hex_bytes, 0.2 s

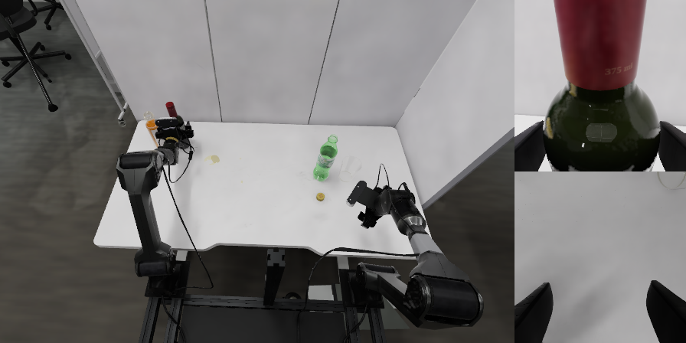R 359 807 387, 5 94 35, 57 -32 76, 70. L -328 819 768, -7 28 96, 100 0 7, 81. Camera 937, 0 84 55, 100 0 0

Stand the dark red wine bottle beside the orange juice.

8008008008008008004C98177FA80A80F8167FC2A4
